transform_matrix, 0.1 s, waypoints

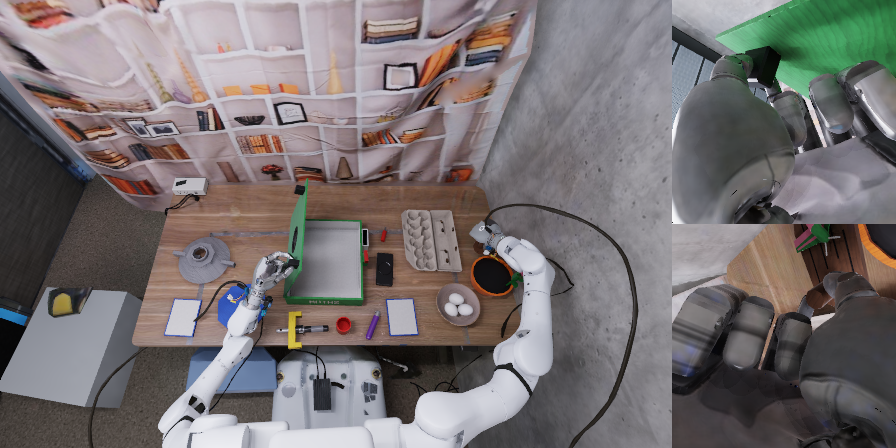R 625 -596 153, 15 -52 -84, -96 -28 0, 16, tips -46 -150 229, -45 -173 229, -19 -137 132, 1 -142 128, 18 -151 119. L 468 107 332, -6 -94 34, 100 -6 0, 16, tips -75 152 219, -76 178 220, -42 139 132, -21 145 131, -2 149 119. Camera 58 -13 1304, 49 -2 -87, -1 -100 1
right matrix: 0.234 -0.961 0.147 0.625 -0.807 -0.276 -0.522 -0.596 0.542 0.004 -0.840 0.153; gripper: 0.016; thumb: -0.046 -0.150 0.229; index: -0.045 -0.173 0.229; middle: -0.019 -0.137 0.132; ring: 0.001 -0.142 0.128; little: 0.018 -0.151 0.119
left matrix: -0.016 0.998 -0.055 0.468 -0.335 -0.058 -0.940 0.107 -0.942 0.003 0.335 0.332; gripper: 0.016; thumb: -0.075 0.152 0.219; index: -0.076 0.178 0.220; middle: -0.042 0.139 0.132; ring: -0.021 0.145 0.131; little: -0.002 0.149 0.119

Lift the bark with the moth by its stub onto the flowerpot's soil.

right matrix: 0.113 -0.991 0.068 0.615 -0.833 -0.132 -0.537 -0.607 0.541 0.004 -0.841 0.143; gripper: 0.000; middle: -0.019 -0.138 0.131
left matrix: -0.013 0.998 -0.060 0.468 -0.338 -0.060 -0.939 0.106 -0.941 0.008 0.338 0.332; gripper: 0.000; index: -0.076 0.177 0.220
